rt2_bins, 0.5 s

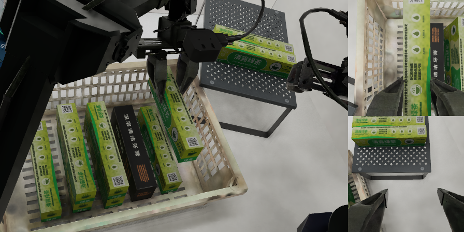R 250 -244 261, 59 -15 -79, -27 -96 -2, 69. L 300 -15 174, -46 -5 -89, -15 99 2, 26. Camera -118 201 713, 54 -31 -78, -18 -95 26

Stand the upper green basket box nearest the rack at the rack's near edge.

0 118 127 135 127 126 127 0 128 128 129 128 127 128 255
